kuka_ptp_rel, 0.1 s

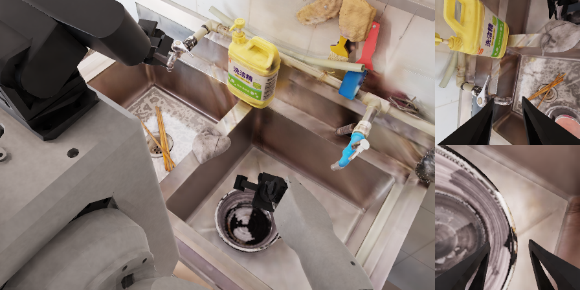R joints -34 -44 74 94 16 -17 38, 490 -82 61, 24 41 -88, 88 29 37, 55. L joints 52 84 -61 -133 21 41 32, 481 242 448, 55 -30 -78, -84 -14 -53, 38. Camera 17 -264 1041, 45 33 -83, 60 -80 0

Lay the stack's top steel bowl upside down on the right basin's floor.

R: PTP_REL {A1 0.00, A2 -0.03, A3 0.01, A4 0.12, A5 -0.09, A6 -0.03, A7 0.08}
R: GRIP(11.9)
L: GRIP(40.1)
